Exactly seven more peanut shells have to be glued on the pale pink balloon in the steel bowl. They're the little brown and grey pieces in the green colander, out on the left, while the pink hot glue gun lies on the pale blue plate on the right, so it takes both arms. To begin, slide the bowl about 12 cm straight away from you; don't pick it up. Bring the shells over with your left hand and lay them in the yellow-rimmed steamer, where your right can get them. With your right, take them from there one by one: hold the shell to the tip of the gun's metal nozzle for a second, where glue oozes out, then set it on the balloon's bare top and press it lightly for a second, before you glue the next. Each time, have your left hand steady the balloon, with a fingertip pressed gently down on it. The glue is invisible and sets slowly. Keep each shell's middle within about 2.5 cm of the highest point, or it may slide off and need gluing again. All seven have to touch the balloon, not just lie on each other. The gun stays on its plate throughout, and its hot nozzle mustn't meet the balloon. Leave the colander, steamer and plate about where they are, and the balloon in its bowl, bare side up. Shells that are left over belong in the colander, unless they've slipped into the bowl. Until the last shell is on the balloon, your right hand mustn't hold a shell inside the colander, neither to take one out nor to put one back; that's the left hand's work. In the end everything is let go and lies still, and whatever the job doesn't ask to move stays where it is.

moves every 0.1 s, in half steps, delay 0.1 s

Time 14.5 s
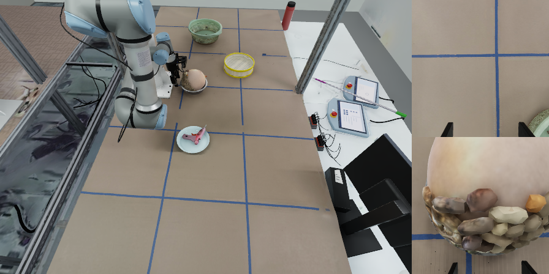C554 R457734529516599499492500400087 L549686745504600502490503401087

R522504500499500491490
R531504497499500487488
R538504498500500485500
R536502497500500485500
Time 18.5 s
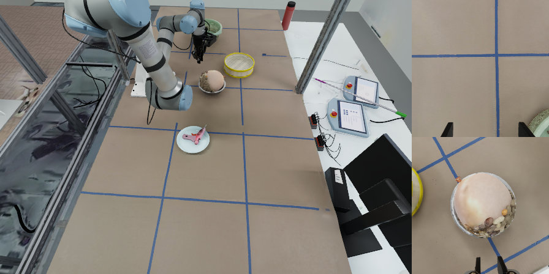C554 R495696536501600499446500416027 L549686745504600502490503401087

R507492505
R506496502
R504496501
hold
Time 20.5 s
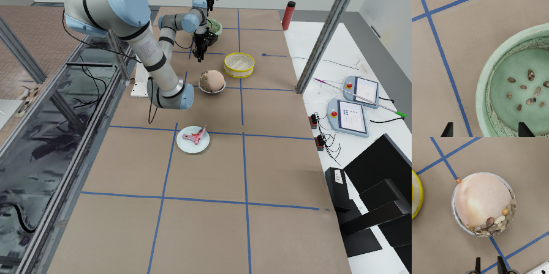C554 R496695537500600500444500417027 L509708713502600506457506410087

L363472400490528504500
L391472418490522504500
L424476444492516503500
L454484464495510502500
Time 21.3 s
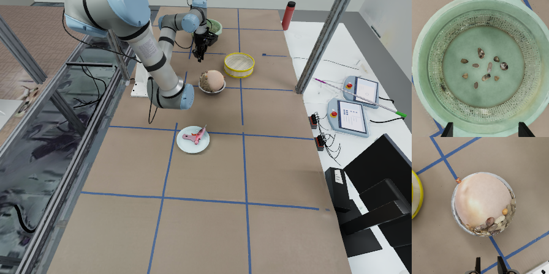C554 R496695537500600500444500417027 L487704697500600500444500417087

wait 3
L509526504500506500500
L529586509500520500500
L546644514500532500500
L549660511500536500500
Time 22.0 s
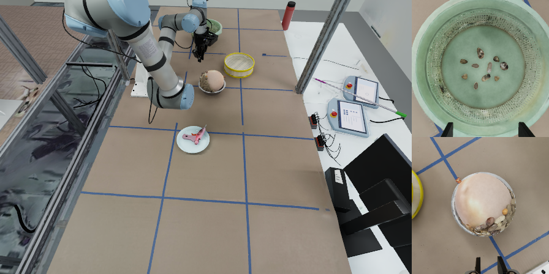C554 R496695537500600500444500417027 L489710697500600500440500420087

L540630507500530500500
L526588504500520500500
L514550501500512500500
L507524499
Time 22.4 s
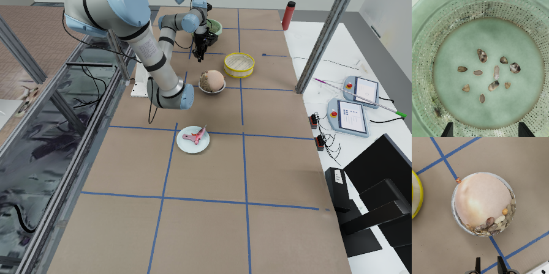C554 R496695537500600500444500417027 L493723698500600500431500427087

L504512500
L503506499
hold
hold
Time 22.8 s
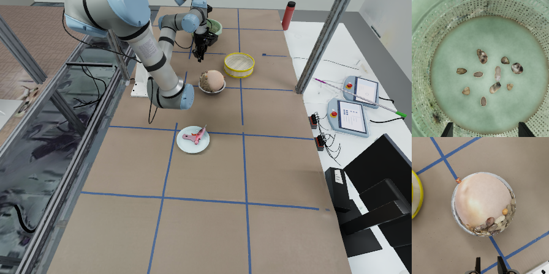C554 R496695537500600500443500417027 L494726698500600500430500429087

hold
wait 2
L500500500500498500492
L500502500500498500492
L500504500500498500492
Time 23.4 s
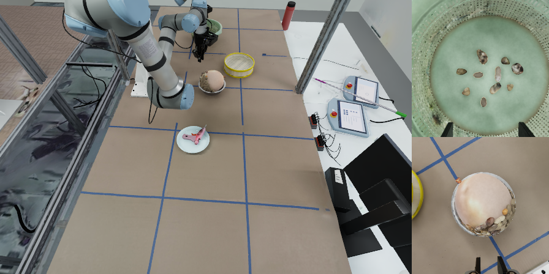C554 R496695537500600500443500418027 L494726698500600500430500429087

L500506500
L500508500
L500508500
L501510498
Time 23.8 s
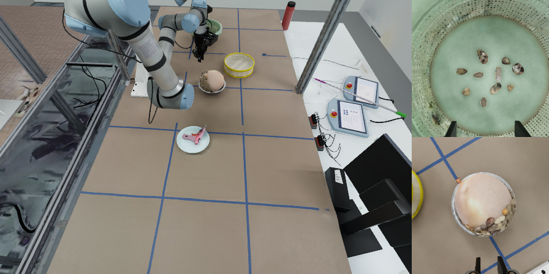C554 R496695537500600500443500418027 L494726698500600500430500428079

L501508498
L501508498500500500492
L501508498500500500492
L500508500500500500492
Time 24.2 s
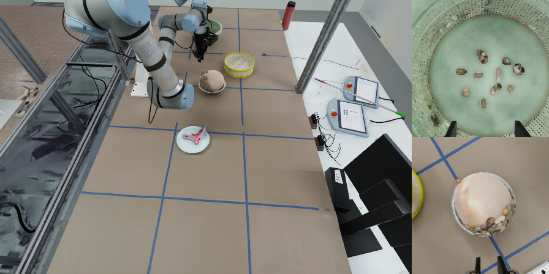C554 R496695537500600500443500418027 L494727698500600500431500428079

L500508500
L500510500
L501510498
L501510498
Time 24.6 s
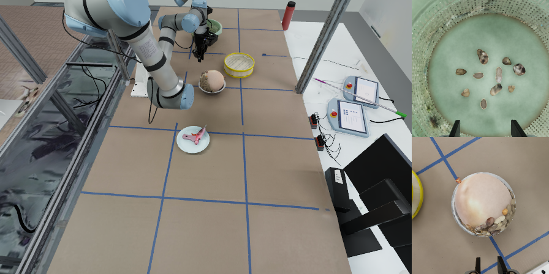C554 R496695537500600500443500418027 L494728698500600500431500428071

L501508498
L503508499500502500492
L502508501500502500492
L502508501500502500492
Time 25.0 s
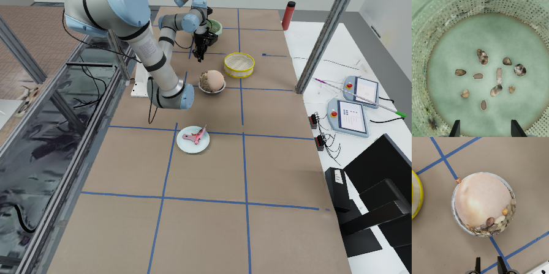C554 R496695537500600500443500418027 L494729698500600500430500428071

L500508500
L500508500
L501510498
L501510498
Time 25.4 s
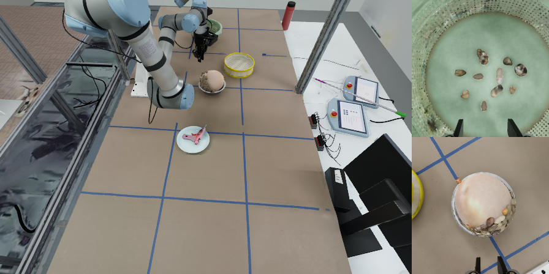C554 R496695537500600500443500418027 L494730698500600500430500429063

L501508498
L501508498500500500492
L500508500500500500492
L500508500500500500492
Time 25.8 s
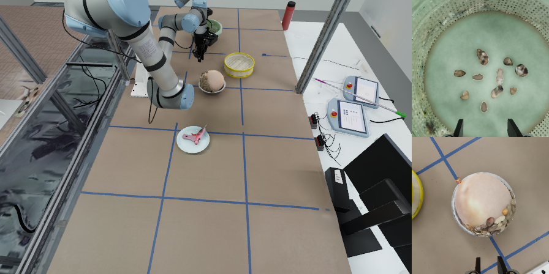C554 R496695537500600500443500418027 L494731698500600500430500429063

L500508500
L501510498
L501510498
L501510498
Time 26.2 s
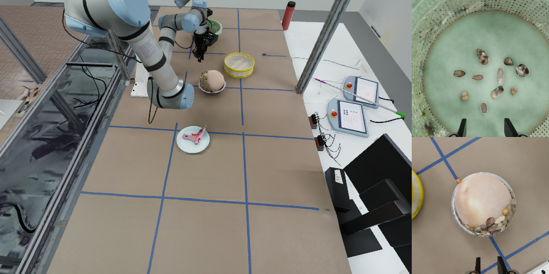C554 R496695537500600500443500418027 L494732698500600500430500429055

L503508499
L502508501500500500492
L502508501500500500492
L500508500500500500492
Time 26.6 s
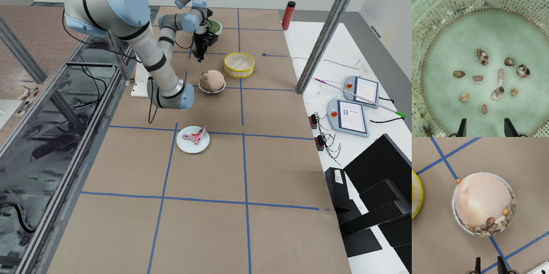C554 R496695537500600500443500418027 L494733698500600500430500428055

L501508498
L501508498
L501508498
L501510498
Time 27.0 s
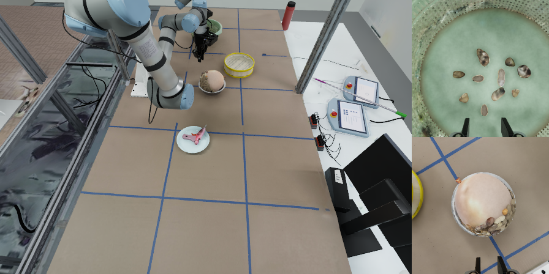C554 R496695537500600500443500418027 L494734698500600500430500428047

L500508500
L500508500500500500491
L500508500500500500491
L501508498500500500491
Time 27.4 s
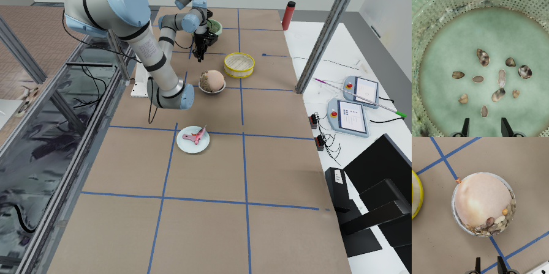C554 R496695537500600500443500418027 L494735697500600500430500428047

L501510498
L501510498
L503510499
L502510501
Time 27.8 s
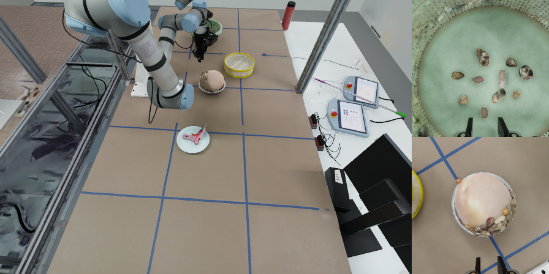C554 R496695537500600500443500418027 L495736697500600500430500428038

L502508501
L500508500500500500492
L501508498500500500492
L501508498500500500492
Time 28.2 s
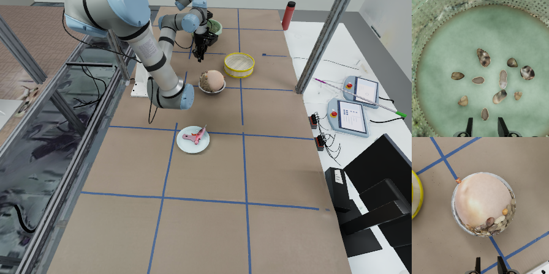C554 R496695537500600500443500418027 L495737697500600500430500428038

L501508498
L501508498
L501508498
L500510500
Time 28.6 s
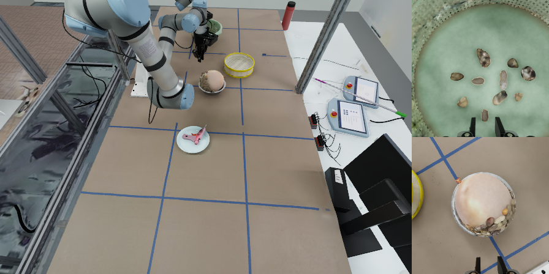C554 R496695537500600500443500418027 L495738697500600500430500428030

L500508500
L500508500500500500495
L500508500500500500495
L501508498500500500495
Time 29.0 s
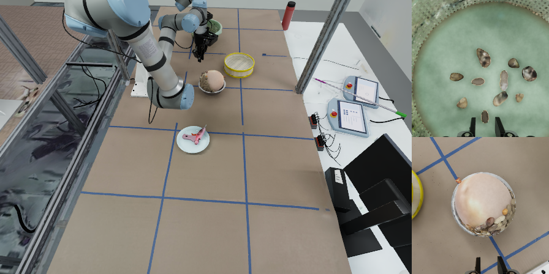C554 R496695537500600500443500418027 L495738697500600500430500428030

L501510498
L501510498
L500510500
L500508500
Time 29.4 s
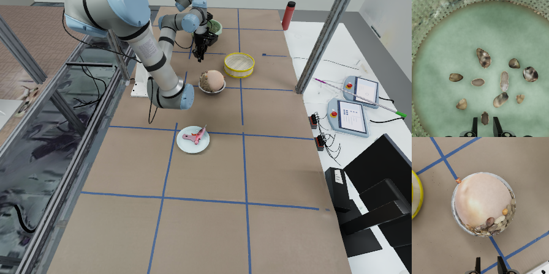C554 R496695537500600500443500418027 L495739697500600500430500428025

L500508500
L500508500
L500508500
L500510500
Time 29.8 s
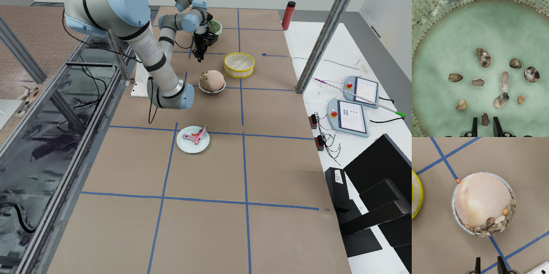C554 R496695537500600500443500418027 L495740697500600500430500428025

L500510500
L500508500
L500508500
L501506498
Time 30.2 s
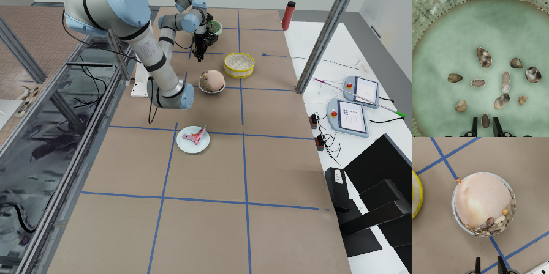C554 R496695537500600500443500418027 L495741697500600500430500428025

L501506498
L500506500
L500506500
L500506500
